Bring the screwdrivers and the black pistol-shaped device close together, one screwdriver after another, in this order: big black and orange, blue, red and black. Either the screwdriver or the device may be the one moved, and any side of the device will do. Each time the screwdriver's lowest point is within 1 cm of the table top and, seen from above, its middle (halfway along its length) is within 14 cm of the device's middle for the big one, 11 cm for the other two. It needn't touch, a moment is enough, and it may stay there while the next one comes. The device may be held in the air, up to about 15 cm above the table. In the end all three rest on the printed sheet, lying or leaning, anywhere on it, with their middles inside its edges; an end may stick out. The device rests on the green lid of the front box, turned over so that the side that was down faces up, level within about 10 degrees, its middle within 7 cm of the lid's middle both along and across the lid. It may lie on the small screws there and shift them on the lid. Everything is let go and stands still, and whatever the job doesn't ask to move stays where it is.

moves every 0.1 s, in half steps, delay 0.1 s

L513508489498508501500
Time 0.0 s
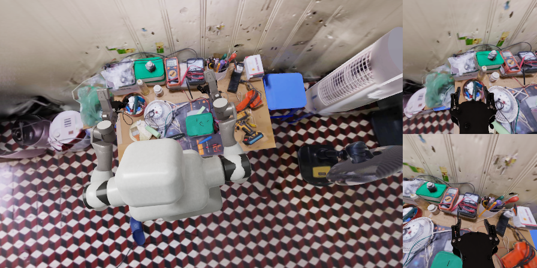C579 R508762370472559576594500534070e548753249 L394761347495558581600502505071e387747218

L529516479493518504500
L552530460488532507500
L571538447485542510500
L582546435482548514500e409430485
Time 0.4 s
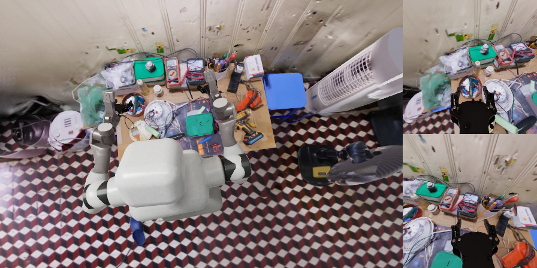C579 R508762370472559576594500534070e548753249 L404766341508564577599505485071e379741216

L587550431480552513500e406424503
L588552429479556515494
L587548431480556513494
L587548431480554513494
